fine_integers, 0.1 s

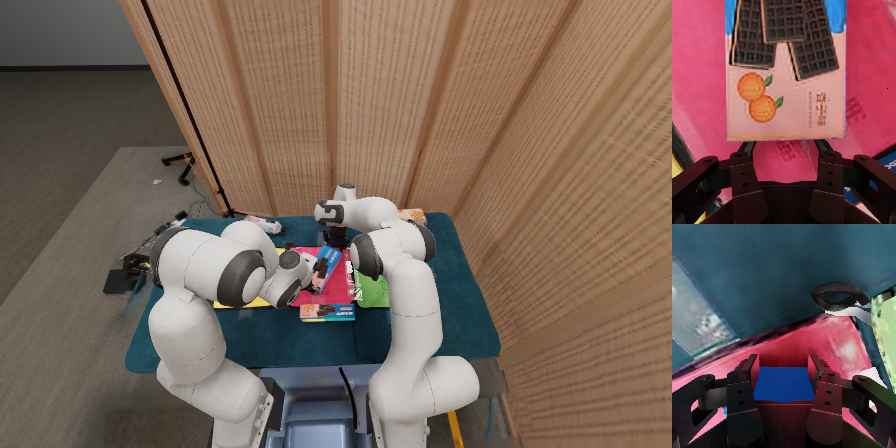R 600 -26 21, -28 14 -95, -44 -90 0, 44. L 388 78 36, 17 -8 -98, -43 -90 0, 45. Camera -116 -47 1087, 63 1 -78, 3 -100 0
59991,-2570,2075,-29515,6771,4794,4445,38812,7823,3627,30073,-6846,2941,4483

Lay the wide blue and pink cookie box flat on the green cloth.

57381,-1282,3533,-29376,6762,5250,4500,41150,6809,5581,29994,-6896,3130,4526
